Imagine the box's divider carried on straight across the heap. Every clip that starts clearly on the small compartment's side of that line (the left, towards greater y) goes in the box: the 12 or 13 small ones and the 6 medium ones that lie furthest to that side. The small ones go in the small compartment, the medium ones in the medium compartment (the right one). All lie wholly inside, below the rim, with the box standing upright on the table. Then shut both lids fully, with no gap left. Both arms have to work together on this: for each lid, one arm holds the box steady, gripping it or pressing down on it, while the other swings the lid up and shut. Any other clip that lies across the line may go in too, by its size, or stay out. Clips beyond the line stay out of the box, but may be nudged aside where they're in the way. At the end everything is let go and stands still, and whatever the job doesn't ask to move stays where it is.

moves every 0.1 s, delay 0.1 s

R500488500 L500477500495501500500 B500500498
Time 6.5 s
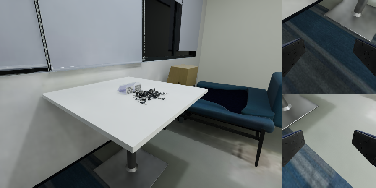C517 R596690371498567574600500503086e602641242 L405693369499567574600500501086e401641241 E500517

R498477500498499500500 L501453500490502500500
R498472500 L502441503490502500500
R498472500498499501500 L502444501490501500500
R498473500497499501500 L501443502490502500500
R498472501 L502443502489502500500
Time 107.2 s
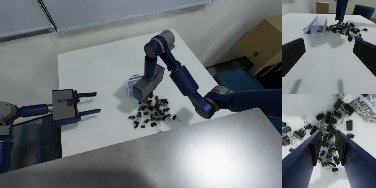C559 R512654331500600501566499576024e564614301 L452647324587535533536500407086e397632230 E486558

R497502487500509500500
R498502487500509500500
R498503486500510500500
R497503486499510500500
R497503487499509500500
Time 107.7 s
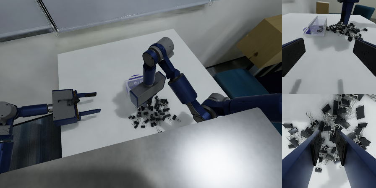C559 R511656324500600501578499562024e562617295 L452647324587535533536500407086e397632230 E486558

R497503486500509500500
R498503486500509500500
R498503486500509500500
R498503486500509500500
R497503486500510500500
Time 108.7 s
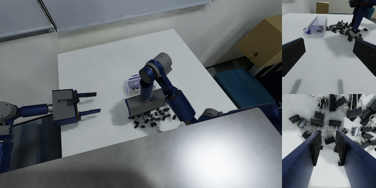C559 R508659310501600501595499531024e558622281 L452647324587535533536500407086e397632230 E486558

R497502488500508500500
R498502489500507500500
R498502491500506500500
R498502492500506500500
R499501492500506501500
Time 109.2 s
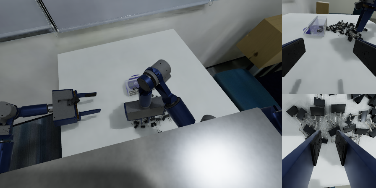C559 R507660304501600501598499517024e557624275 L452647324587535533536500407086e397632230 E486558

R499501492500505501500
R499501493500504500500
R499501494500504500500
R499501495500504500500
R499501496500503500500
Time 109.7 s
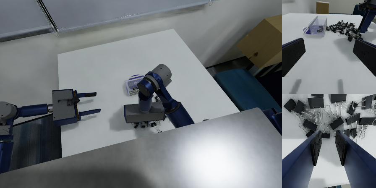C559 R507661301501600501600499509024e556624271 L452647324587535533536500407086e397632230 E486558

R498501496500503500500
R499501496500503500500
R499500496500503500500
R499500496500503500500
R499501496500503500500
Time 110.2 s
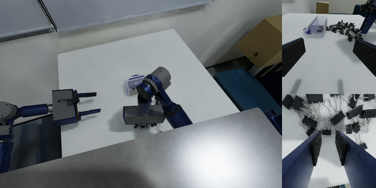C559 R507662299501600501600499503024e556625269 L452647324587535533536500407086e397632230 E486558

R499501496
R499500496500503500500
R499500496500503500500
R499501496500503500500
R499501496
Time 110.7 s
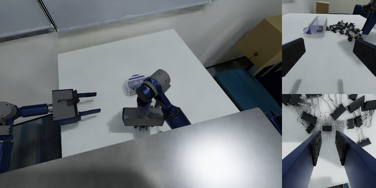C559 R506662297501600501600499498024e556625267 L452647324587535533536500407086e397632230 E486558

R500500498
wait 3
R500501501
R500501503
R499501504
R499502504
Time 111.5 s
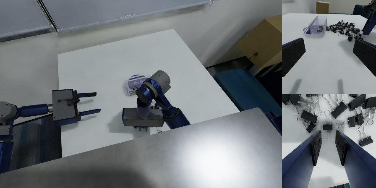C559 R506662296501600501600499496024e556625266 L452647324587535533536500407086e397632230 E486558

R500501502
R500501502
R500502503
R500503504
R500503503
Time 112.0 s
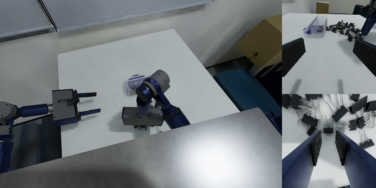C559 R506663298500600501600500496024e556625267 L452647324587535533536500407086e397632230 E486558

R500503502
R500503501
R500504500
R500504500
R500504500
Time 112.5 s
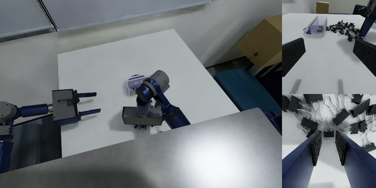C559 R505665299500600501600500496024e556625267 L452647324587535533536500407086e397632230 E486558

R500504500
R500504500
R500503500
hold
hold
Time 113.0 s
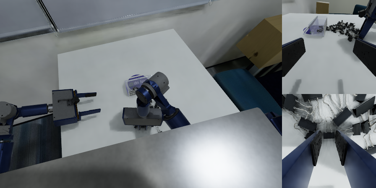C559 R505667299500600501600500496024e557626266 L452647324587535533536500407086e397632230 E486558

hold
hold
R500500500500501500485
R500500500500501500485
R500500500500500500492
R500500500500500500492
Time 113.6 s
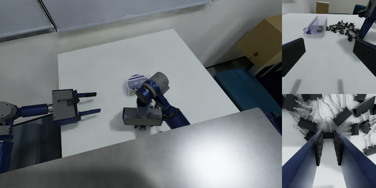C559 R505667299500600501600500496017e557626267 L452647324587535533536500407086e397632230 E486558

R500500500500500500492
R500493500
R500486501
R498477509
R495470517
R494467523
